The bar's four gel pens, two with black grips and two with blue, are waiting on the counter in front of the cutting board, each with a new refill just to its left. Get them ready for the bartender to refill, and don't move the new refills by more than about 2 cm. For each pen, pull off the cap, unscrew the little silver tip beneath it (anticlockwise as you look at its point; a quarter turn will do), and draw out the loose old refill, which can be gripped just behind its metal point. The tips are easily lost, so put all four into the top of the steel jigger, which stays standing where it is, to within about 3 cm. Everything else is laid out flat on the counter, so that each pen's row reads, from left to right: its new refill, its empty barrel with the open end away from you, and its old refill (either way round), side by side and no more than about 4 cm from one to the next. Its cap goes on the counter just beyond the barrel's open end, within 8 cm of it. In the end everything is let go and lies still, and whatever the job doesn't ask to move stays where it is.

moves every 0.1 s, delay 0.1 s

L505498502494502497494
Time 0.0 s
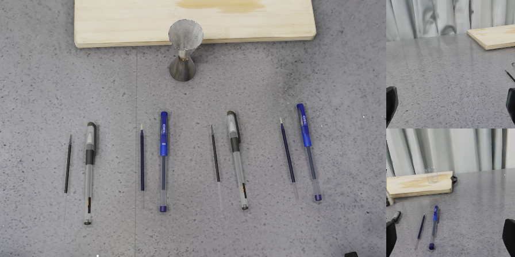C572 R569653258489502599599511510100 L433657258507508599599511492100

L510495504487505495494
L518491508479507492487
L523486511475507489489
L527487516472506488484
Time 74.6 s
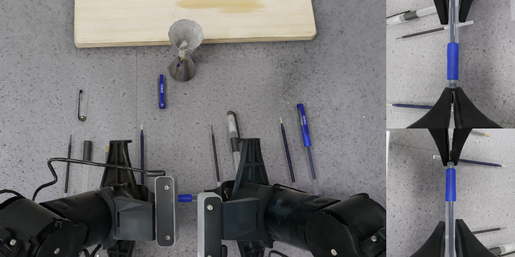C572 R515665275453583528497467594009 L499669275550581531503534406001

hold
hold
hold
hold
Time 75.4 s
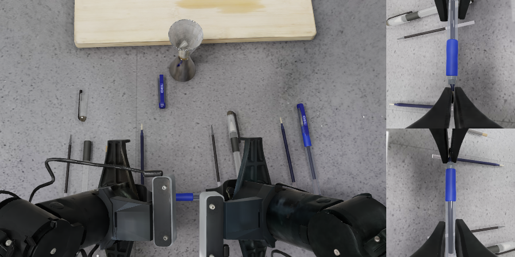C572 R517664276452583529498466594009 L498668276551580532503536407001

R531505496 L466507496497501502499
R530506493497499499491 L465509493496501502499
R529506492496499499491 L466509492496502502499
R531503492496498499491 L482508493494495500499
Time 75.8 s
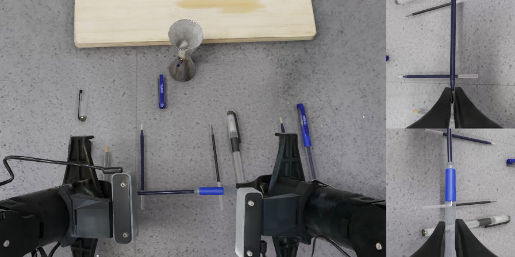C572 R527663277453582532499464593009 L487667277550579534504537407001

R533501491496497499491 L497507494492487499499
R541500490496497499491 L508506495490479497499
R548499489495497500491 L512506497490475496499
R545499489495497501491 L513504498491473496499
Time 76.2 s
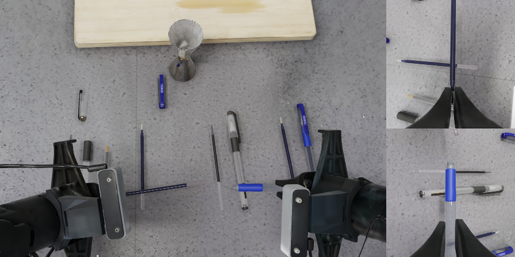C572 R543661278455583533499463593009 L486668276546580537523530407001

R538498490496497502491 L513503500492473496499
R520498491497497503491 L513502502493472496499
R505500492496496504491 L514501504493472496499
R495502492495496504491 L515501505493471496499
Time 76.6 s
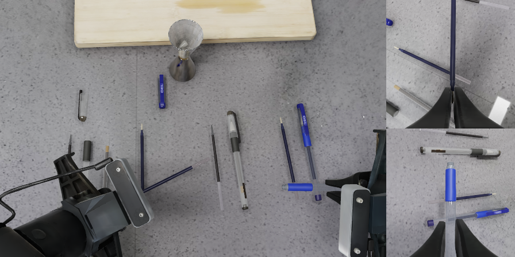C572 R555659278457584534499462593009 L491668275538582544553519417001

R492503492495497504491 L514501505493471497499
R492504492495497504491 L513501504493470498499
R492504492495498504491 L512501504494469498499
R493504493495498503491 L511500504494469498499
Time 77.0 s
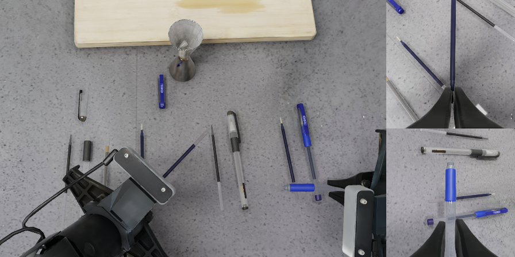C572 R554659277456583533498463593009 L496667276529583547576509436001

R496504495496499502491 L510500505494469498499
R497504497497499502491 L508500505494469499499
R498503499 L507499505495469499499
R499503499 L504501504494469499499
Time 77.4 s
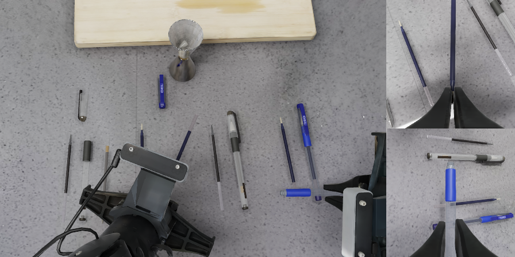C572 R553659276453583530498465594009 L502666277519586547594497467001

R500502499 L502502504494469499499
L503510503495476501499
L505518502497483503499
L502524501499491504499
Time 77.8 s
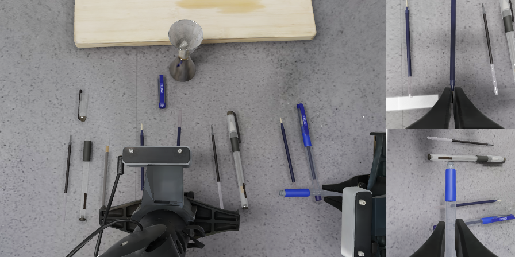C572 R553660276453583529498466594009 L507668277511590543599489498001

L498527501500496505499
L495522503501499504499
L493520502502500505499
L492512503502500506499
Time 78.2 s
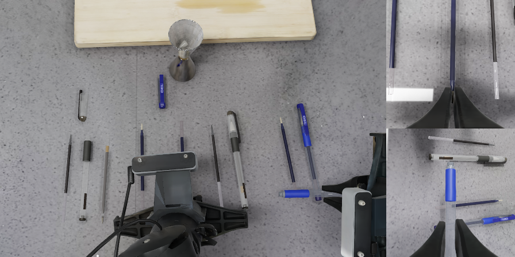C572 R553660276453583529497466594009 L509676277510591541599487505001

L491507503503500506499
L490503504503501507499
L490502504503501506499
L489502504503501507499
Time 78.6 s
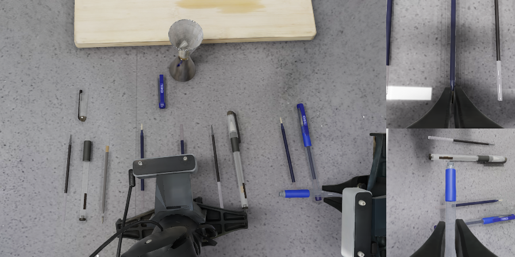C572 R553660276453583529498466594009 L509678276510591540599487506001

L489502504503501507499
L490502503503501506499
L492502502502501505499
L495501501501500503499
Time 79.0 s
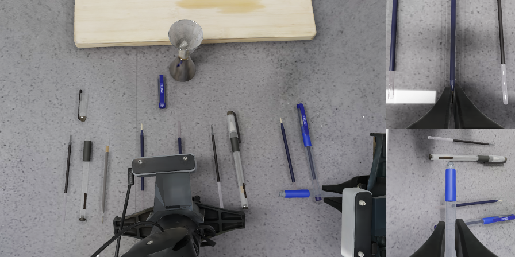C572 R553660276453583529498466594009 L508678277507590542599490505001

L497500500
hold
hold
hold
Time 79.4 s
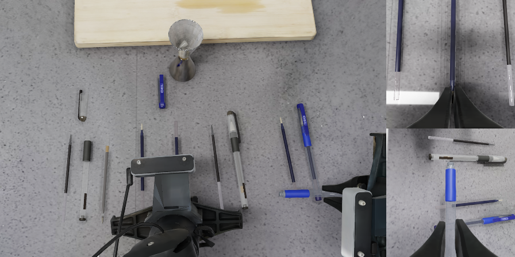C572 R553660276453583529498466594009 L507678277505590543600492505001

hold
L500500500500500500514
L500499500500500500513
R492501503499507501491 L500498500500500500508
R484502506498514502491 L500497500
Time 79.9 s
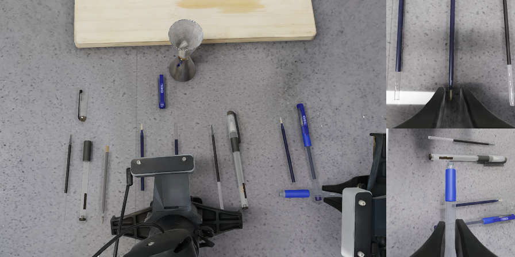C572 R553660276453583529498467594009 L507678277505590543600492505013

R475502511498523503491 L500490500
R473500515499528503491 L501484501
R472497517500530504491 L502473501
R473494518502530504491 L503464501
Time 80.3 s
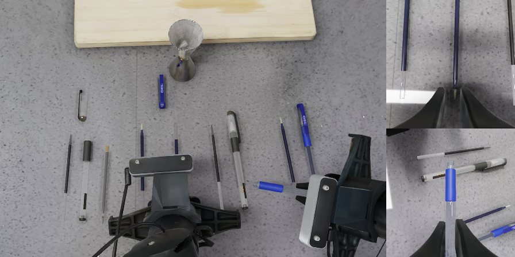C572 R543663277457584532520474594009 L506677277503591542600494505013

R474492519503528504491 L488464500503504499500
R474492520504526504491 L472467498505506500500
R474491521505525505491 L453477498507509501506
R473487524507524506491 L440487498509511502506
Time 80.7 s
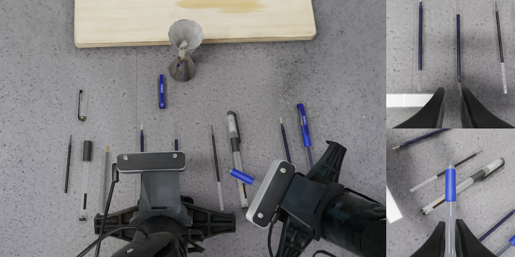C572 R534665278466586538548481586009 L501666276505589545600494500014

R471483525508524506491 L435492500510513502507
R468481526508523507491 L436492501511514501500
R465480526508524508491 L438491501512514501505
R462480525508524508491 L440491500512514501500
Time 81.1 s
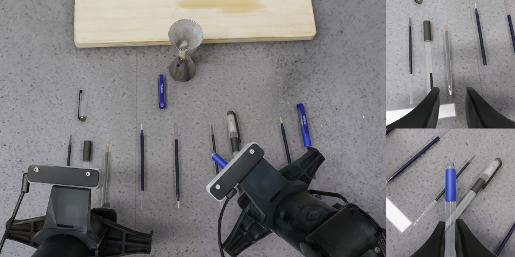C572 R525667281476587544571485569009 L477663273509585552599497488023

R462480524507526508491 L449492500510512501500
R461479523507527509491 L457493500509511500500
R461478523507527509491 L479496503506508499500
R461476523507527509491 L496498505504506498500
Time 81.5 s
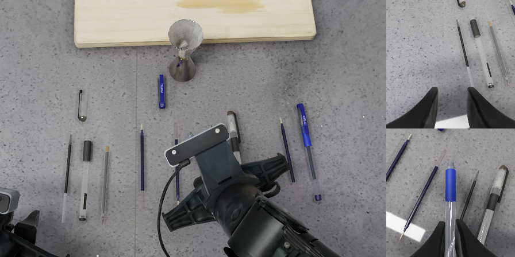C572 R514668285487587547591491541009 L457660271512580559597502477025

R467479521507526509491 L507498507502503497500
R474481519507526509491 L509498508502502497500
R478492517508517506491 L509498508502501496500
R481501517509508504491 L509498509502501496500
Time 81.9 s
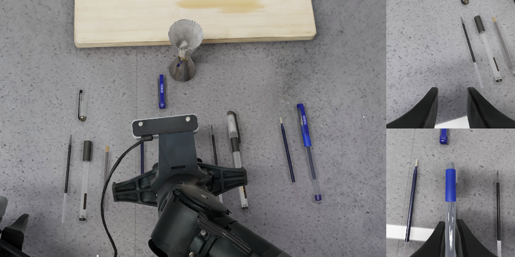C572 R503670288498589546600498509009 L456660270514579559596503474025

R487506515511500502491 L508499507502501497500
R490505515512496503491 L505500505
R492500514512494503491 L503500503
R494500511510494502491 L501500502
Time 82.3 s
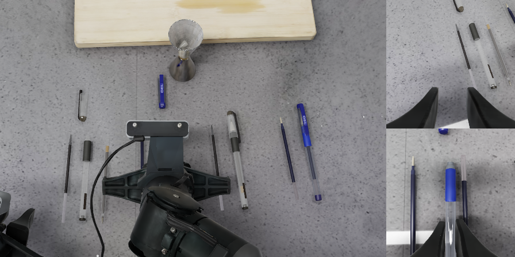C572 R501678289500588547600499501009 L458660272516578560596501473025

R496499508508494500491
R497498506507495499491
R497498506506495499491
R497498506506495499491
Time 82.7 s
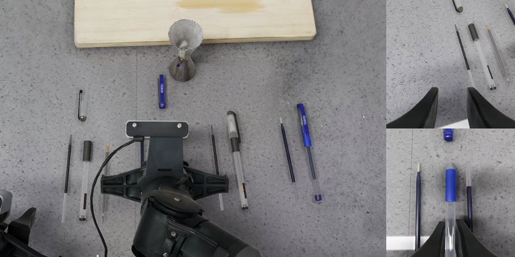C572 R500678290498587549600502501009 L458660272517578560596500473025

R498498506506495499491
R498498505506494498491
R498499505506494498491
R498499505506494498491
R500498506506494498514
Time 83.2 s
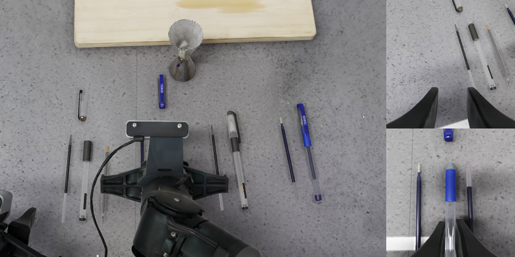C572 R500678290498587549600502501009 L458660272517578560596500473025

R501498506506494498509
R501493506506494498505
R503488506506495498500
R503476506506496498500
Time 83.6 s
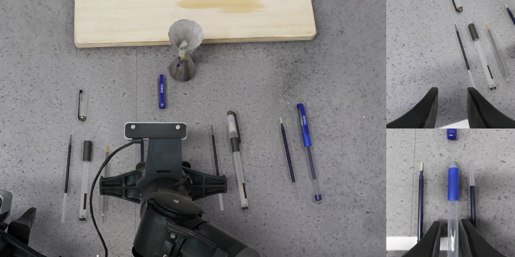C572 R499678290497587550600502502018 L458660272517578560596500473025

R503465507506496498500
R502454507506497498500
R501443510508497500500
R512441512509495501500
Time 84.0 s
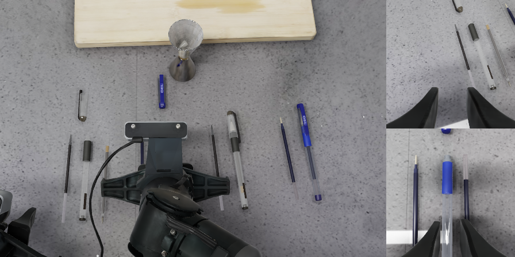C572 R500676288501589545600498502018 L458660272517578560596500473025

R524444511509494501500
R545459508509493501505
R560474504508491501505
R561485503508490501506
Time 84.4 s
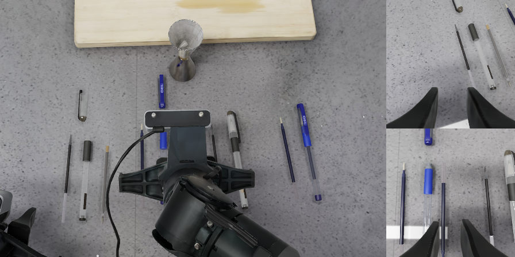C572 R513669287500591542600498504022 L458660272517578560596500473025

R553488505508489502500
R531494507509491502500
R513501509509493502500
R501496511510495502500
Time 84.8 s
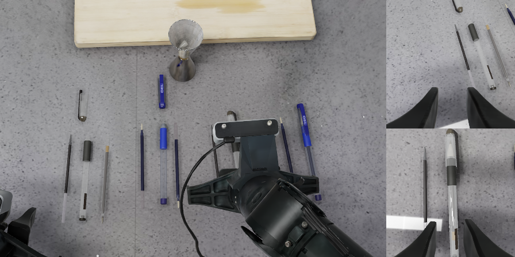C572 R527673285497592539600499509025 L458660272517578560596500473025

R498487513511496502500
R497482514511496502500
R497482514511496501500
R498481514511496501500
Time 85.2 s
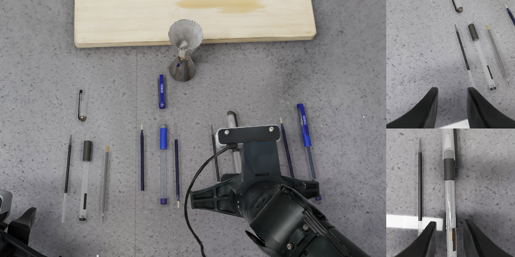C572 R527675284496592539600500509025 L458660272517578560596500473025

R498481514511496501500
R498484512509496501500
R499488508506497500500
R500494505503498500500
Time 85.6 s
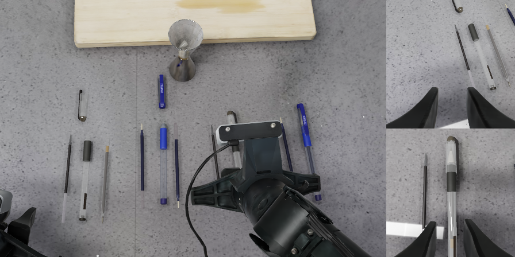C572 R527672286494589545599501512025 L458660272517578560596500473025

R500496503
R499498502
R500498501
R500498501
hold
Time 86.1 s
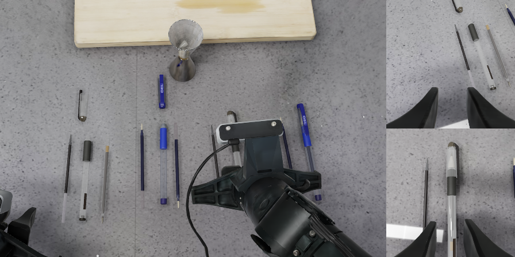C572 R527671287493589546599501513025 L458660272517578560596500473025

hold
hold
hold
R499506501
R500513502
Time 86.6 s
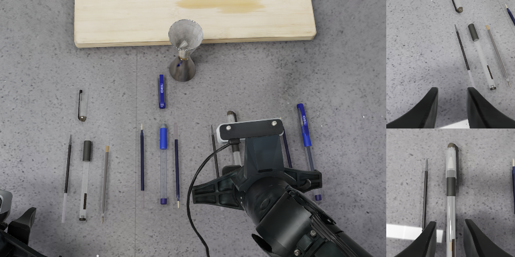C572 R527671287493588546599501513025 L458660272517578560596500473025

R500517502
R502521500
R502523499
R501522498
